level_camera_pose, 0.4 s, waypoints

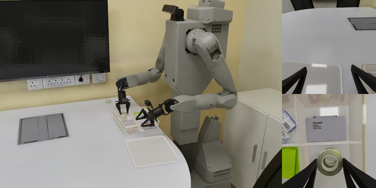R -123 831 1879, 12 93 -34, -95 1 -30, 51. L -5 743 1546, -87 37 -32, -35 0 94, 90. Camera 888, 0 34 94, 100 0 0
R469708720512593466405501470051 L499686637413537468465500594090

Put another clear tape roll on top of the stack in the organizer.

R468710720512593465405501470038 L499685636413537468465500594089
